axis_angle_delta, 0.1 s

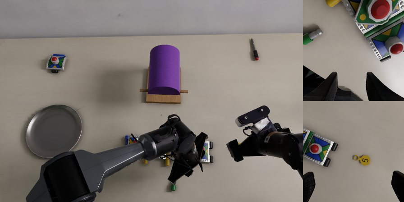R 217 -250 173, 34 14 -93, 37 -93 -1, 99. L 160 -102 98, -14 -26 -96, 79 -61 5, 36. Camera 10 -1 872, 43 3 -90, 1 -100 -3

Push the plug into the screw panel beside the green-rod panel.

right position: 0.1 -0.2 0.0; rotation: -0.20 -0.32 -0.93 0.4; gripper: 9.9
left position: -1.6 -0.1 -0.2; rotation: -0.08 -0.53 -0.85 13.0; gripper: 3.7
